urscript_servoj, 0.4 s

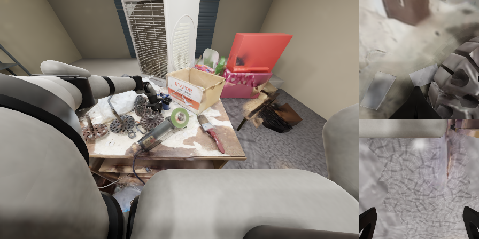R joints -34 73 -108 -115 -4 37 -3, 121 -261 -209, -1 0 -100, 100 0 -1, 89. L joints -70 35 -74 -61 10 -7 -76, 543 189 15, -19 -21 -96, -94 33 11, 0. Torso joints 552. Base. Camera 64 59 459, 70 0 -72, 0 -100 0
servoj([-0.5963, 1.2724, -1.8791, -2.0006, -0.0684, 0.6487, -0.0530]) # right
rq_move(2) # right
servoj([-1.2250, 0.6132, -1.2930, -1.0605, 0.1718, -0.1200, -1.3206]) # left
rq_move(255) # left
set_torso([0.552])
set_base([0.000, 0.000, 0.0000])

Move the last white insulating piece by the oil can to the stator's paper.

servoj([-1.2325, 0.6142, -1.3055, -1.0843, 0.1726, -0.0930, -1.2893]) # left
set_base([0.000, 0.000, 0.0027])
